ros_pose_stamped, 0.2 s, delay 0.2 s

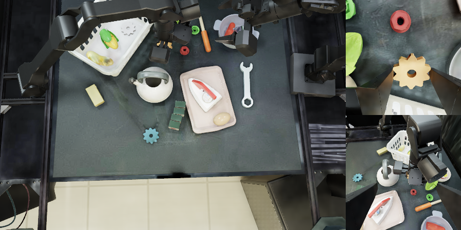R 53 -117 304, 12 76 -64, 99 -15 1, 86. L 124 30 52, 1 1 -100, -97 26 -1, 46. Camera -314 19 961, 20 -1 -98, -5 -100 0
right_pose: {position: {x: 0.0530, y: -0.1169, z: 0.3042}, orientation: {x: -0.687, y: -0.590, z: -0.325, w: 0.272}}
right_gripper: {position: 0.0860}
left_pose: {position: {x: 0.1238, y: 0.0297, z: 0.0523}, orientation: {x: -0.609, y: 0.793, z: -0.001, w: 0.005}}
left_gripper: {position: 0.0463}

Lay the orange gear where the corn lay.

right_pose: {position: {x: 0.0530, y: -0.1169, z: 0.3043}, orientation: {x: -0.687, y: -0.590, z: -0.325, w: 0.273}}
left_pose: {position: {x: 0.1269, y: 0.0308, z: 0.0224}, orientation: {x: -0.609, y: 0.793, z: -0.002, w: 0.003}}
left_gripper: {position: 0.0023}
